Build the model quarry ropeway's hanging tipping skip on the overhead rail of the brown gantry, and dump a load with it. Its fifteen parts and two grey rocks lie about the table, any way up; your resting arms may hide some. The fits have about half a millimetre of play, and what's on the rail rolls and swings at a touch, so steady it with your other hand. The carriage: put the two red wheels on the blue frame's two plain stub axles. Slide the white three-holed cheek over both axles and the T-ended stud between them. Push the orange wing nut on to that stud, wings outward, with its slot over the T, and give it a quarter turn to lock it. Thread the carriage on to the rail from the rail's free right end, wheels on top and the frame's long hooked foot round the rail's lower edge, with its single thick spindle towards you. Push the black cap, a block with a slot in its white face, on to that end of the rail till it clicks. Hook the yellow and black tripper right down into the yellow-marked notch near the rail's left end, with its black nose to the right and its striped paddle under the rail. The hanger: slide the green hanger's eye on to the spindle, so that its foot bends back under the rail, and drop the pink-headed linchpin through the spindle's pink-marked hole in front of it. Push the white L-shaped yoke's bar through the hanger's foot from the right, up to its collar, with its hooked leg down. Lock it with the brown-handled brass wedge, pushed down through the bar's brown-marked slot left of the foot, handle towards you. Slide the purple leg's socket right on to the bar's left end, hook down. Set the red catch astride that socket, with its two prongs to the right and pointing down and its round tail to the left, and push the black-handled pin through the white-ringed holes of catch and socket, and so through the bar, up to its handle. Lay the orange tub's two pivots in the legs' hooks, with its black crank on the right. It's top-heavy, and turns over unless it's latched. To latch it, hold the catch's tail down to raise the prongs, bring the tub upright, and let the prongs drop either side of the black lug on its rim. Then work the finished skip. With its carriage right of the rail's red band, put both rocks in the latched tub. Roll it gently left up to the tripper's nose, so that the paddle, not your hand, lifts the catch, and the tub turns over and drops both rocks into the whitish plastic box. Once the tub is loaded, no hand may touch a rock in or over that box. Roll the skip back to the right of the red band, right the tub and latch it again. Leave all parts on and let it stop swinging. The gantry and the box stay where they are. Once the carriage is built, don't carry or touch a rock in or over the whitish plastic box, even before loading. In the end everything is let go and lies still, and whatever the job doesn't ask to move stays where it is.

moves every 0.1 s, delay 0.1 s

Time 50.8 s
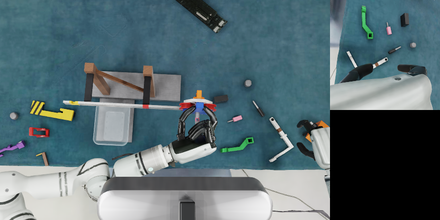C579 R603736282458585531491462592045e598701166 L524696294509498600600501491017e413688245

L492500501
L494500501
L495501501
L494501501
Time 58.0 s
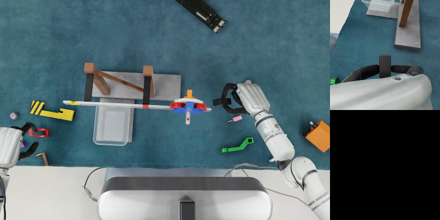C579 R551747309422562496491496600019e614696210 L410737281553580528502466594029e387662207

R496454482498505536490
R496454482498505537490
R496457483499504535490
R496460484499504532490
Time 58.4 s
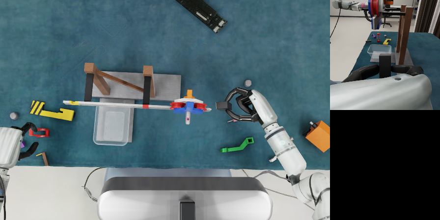C579 R549728302401514501500497600019e612700196 L410737281553580528502466594029e387662207

R495466487499504527490
R494471489499503523490
R488483494499502513490
R483494498500500505490e485513495
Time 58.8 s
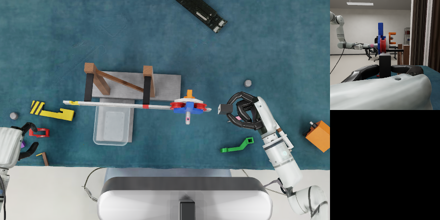C579 R546716297402479506506500600019e607705188 L410737281553580528502466594029e387662207

R488498499
R497499500
R502499501
hold
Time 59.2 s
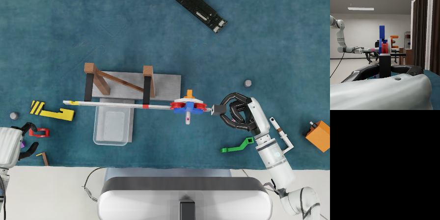C579 R542715296403476505505500600019e604708187 L410737281553580528502466594029e387662207

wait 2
R501501500499501501490
R501501499498502501490
R497501499
R493500499
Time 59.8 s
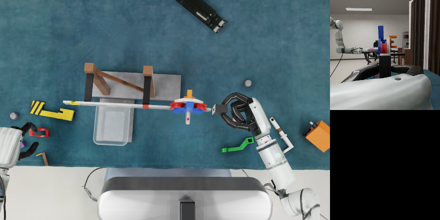C579 R543715296403476507507502600019e603708186 L410737281553580528502466594029e387662207

R492500500
R492500500
R495500500
R497499499
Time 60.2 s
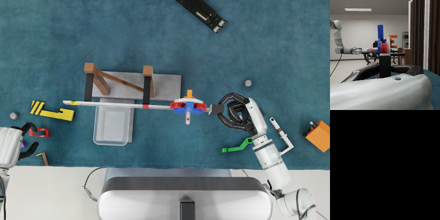C579 R541715296403475508507502600019e602709186 L410737281553580528502466594029e387662207

hold
hold
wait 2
R496501500
R494500501
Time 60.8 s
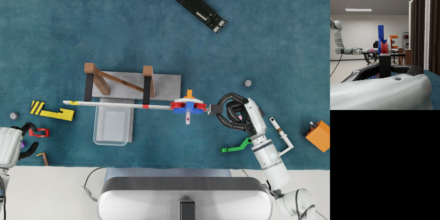C579 R540715296403475507507502600019e602709186 L410737281553580528502466594029e387662207

R495500500499499500490
R494500501
R493500501
R493500500
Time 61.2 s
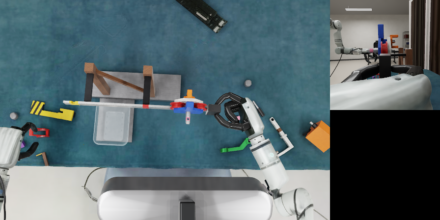C579 R538715297403476507507503600019e602709187 L410737281553580528502466594029e387662207

R494500499
R495500499
R495500499
R495500499
R495500499
R496500499
R496500499
R496500499
R496500499
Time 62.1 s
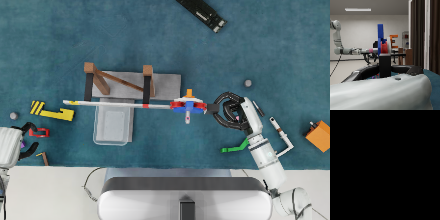C579 R537715297403475507507503600019e601710187 L410737281553580528502466594029e387662208

R497500499
R497500499
R498500499
R498500499
R498500499
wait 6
R499500499500499500523 L503511508497501504527
R499500499500499500523 L505521515494502508527
R513503498500500500512 L510533526491503512514
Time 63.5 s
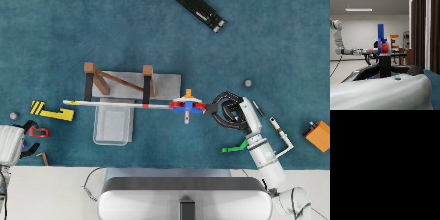C579 R536715297403475506506503600024e601709187 L410740283550583525504468595046e388662210

R530507500500502499505 L511542533489503516500
R544513497505504488500 L514543534489504517500
R550515492510506477500 L513542533489503516500
R556516490511507470500 L511537529490502513500
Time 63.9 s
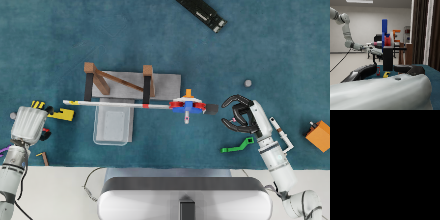C579 R547719294401487507507496600030e604706184 L414756295528595511515485598052e391666221

R557516490511507468500 L511531524491502510500
R557516489511507468500 L507523517493502508500
R556516488510507468500 L507517513495501506500
R556515489508507467500 L503509507498500503500
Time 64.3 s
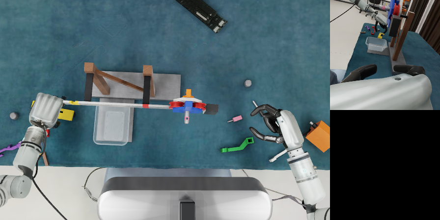C579 R568726289406531516508476597030e603702174 L417768304513599499519499598052e396670232

R555514489507506467500 L503503502
R552513489506505468500
R549513489505505471500
R541510491503504476500
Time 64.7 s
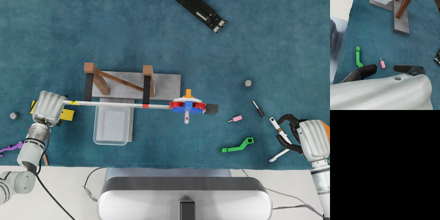C579 R588732285433569527499464593030e600701168 L418769305512599498519500598052e397671233

R535508493502503480500
R526506495502502485500e493504498
R522505495501502489500e493505498
R513501497501502494500
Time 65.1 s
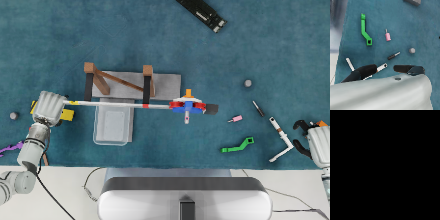C579 R600736282455584530491462592030e597702166 L418769305512599498519500598052e397671233

R507499499
R503498500
R503498500
R504498500
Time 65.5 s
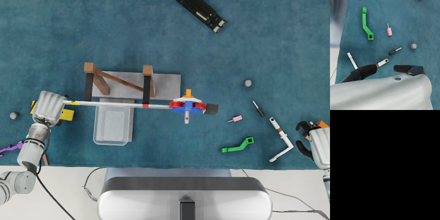C579 R602737281458585531491462592030e596702166 L418769305512599498519500598052e397671233

R504499500
R503499500
hold
hold
